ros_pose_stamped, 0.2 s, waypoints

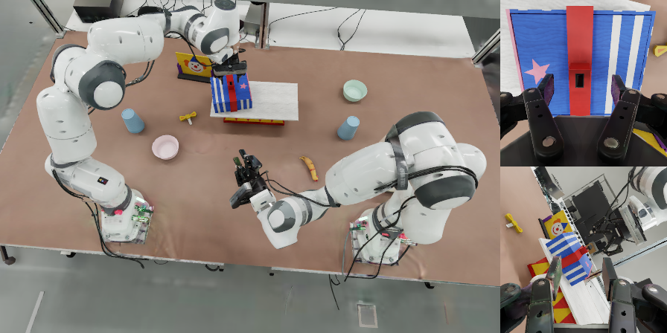R 146 52 279, 86 51 -1, 26 -43 86, 40. L 519 132 237, -1 0 -100, -24 97 1, 60. Camera -292 -4 1190, 40 2 -92, 8 -100 2
right_pose: {position: {x: 0.1459, y: 0.0520, z: 0.2794}, orientation: {x: 0.500, y: 0.502, z: 0.683, w: 0.177}}
right_gripper: {position: 0.0402}
left_pose: {position: {x: 0.5187, y: 0.1319, z: 0.2371}, orientation: {x: 0.119, y: -0.993, z: -0.003, w: 0.005}}
left_gripper: {position: 0.0601}

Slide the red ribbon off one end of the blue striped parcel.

right_pose: {position: {x: 0.1460, y: 0.0520, z: 0.2793}, orientation: {x: 0.500, y: 0.502, z: 0.683, w: 0.177}}
right_gripper: {position: 0.0404}
left_pose: {position: {x: 0.5197, y: 0.1310, z: 0.2221}, orientation: {x: 0.121, y: -0.993, z: 0.003, w: 0.000}}
